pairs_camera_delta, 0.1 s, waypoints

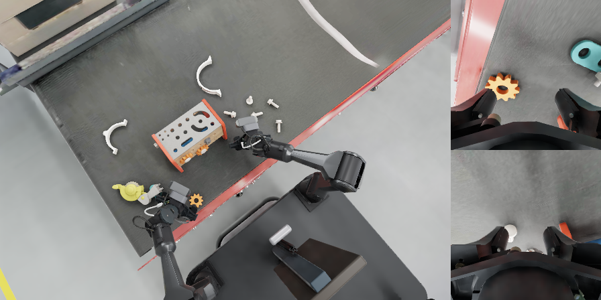R 83 -44 998, -17 -15 97, -97 22 -13, 45. L -166 203 942, 14 -6 99, -90 -43 10, 71. Camera 1021, 1 -23 -97

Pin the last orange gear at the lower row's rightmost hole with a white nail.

R: position x=+16 y=-16 z=+18 rotation rx=+0.1 ry=+4.3 rz=+2.4 grip=+1 | L: position x=+1 y=+0 z=+0 rotation rx=-0.2 ry=-0.1 rz=-0.3 grip=+1
